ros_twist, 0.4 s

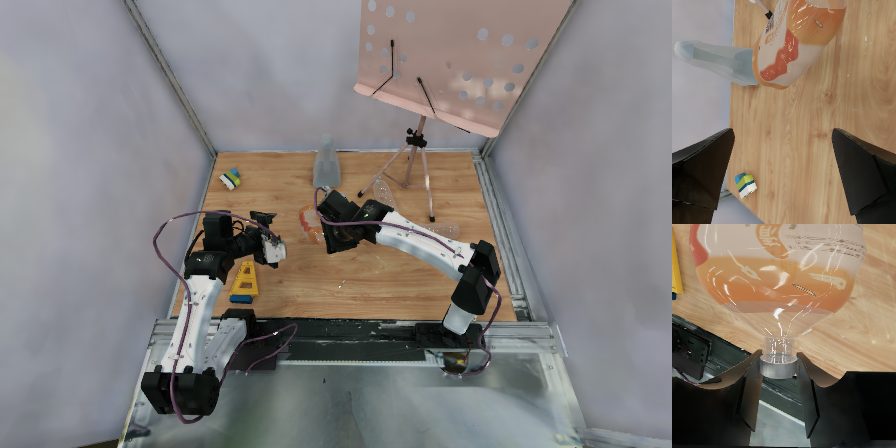R 214 41 186, 31 36 -88, 37 -90 -24, 29. L 248 206 223, 52 -71 -48, -72 -7 -69, 90. Camera -146 8 964, 49 3 -87, 1 -100 -3

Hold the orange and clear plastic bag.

right_twist: {linear: {x: 0.054, y: -0.012, z: 0.051}, angular: {x: 0.19, y: 0.23, z: 0.11}}
right_gripper: {position: 0.000}
left_twist: {linear: {x: -0.003, y: -0.045, z: -0.026}, angular: {x: 0.12, y: -0.19, z: -0.30}}
left_gripper: {position: 0.090}
